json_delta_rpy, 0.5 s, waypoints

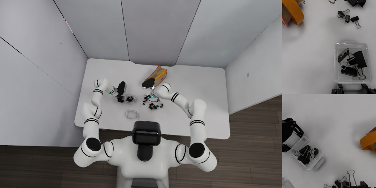R 394 -19 71, 14 25 -96, 60 -79 -12, 31. L 393 174 17, 0 -33 -94, -100 8 -2, 39. Camera 15 12 1276, 32 2 -95, 4 -100 0

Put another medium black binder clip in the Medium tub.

{"right": {"position": {"x": -3.6, "y": 89.7, "z": 2.3}, "rotation": {"roll": 12.4, "pitch": -3.8, "yaw": 3.8}, "grip": 0.00}, "left": {"position": {"x": 0.1, "y": -0.1, "z": 0.1}, "rotation": {"roll": 0.0, "pitch": -0.1, "yaw": -0.1}, "grip": 0.00}}
